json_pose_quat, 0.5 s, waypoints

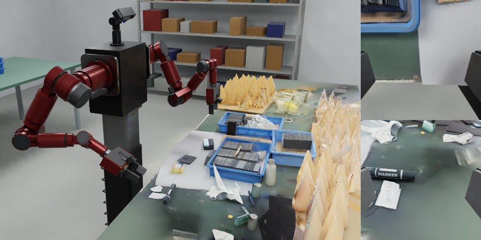R 311 -429 127, 88 4 -47, 11 -99 12, 78. L 387 417 147, 3 0 -100, 0 -100 0, 78. Camera 945 -1676 869, -32 88 -34, 94 34 0
{"right": {"position": [0.311, -0.429, 0.127], "rotation": [0.023, 0.855, 0.076, 0.513], "gripper": 0.078}, "left": {"position": [0.387, 0.417, 0.147], "rotation": [0.000, 1.000, 0.001, 0.017], "gripper": 0.078}}

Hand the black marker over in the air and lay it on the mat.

{"right": {"position": [0.371, -0.379, 0.119], "rotation": [-0.167, 0.905, -0.029, 0.390]}, "left": {"position": [0.408, 0.367, 0.149], "rotation": [0.004, 0.999, -0.006, 0.040]}}
